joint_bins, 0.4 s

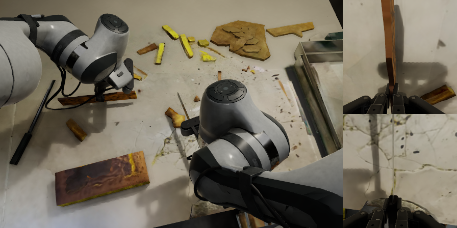R joints 23 -13 10 -161 11 137 13, 259 -123 96, -20 -3 -98, 18 -98 -1, 17. L joints 2 33 -21 -107 43 125 50, 605 206 64, 4 38 -92, -100 9 0, 8. Camera 147 21 772, 43 -8 -90, -19 -98 0

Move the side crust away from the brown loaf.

128 128 128 128 128 128 128 1 125 136 132 129 131 134 124 22
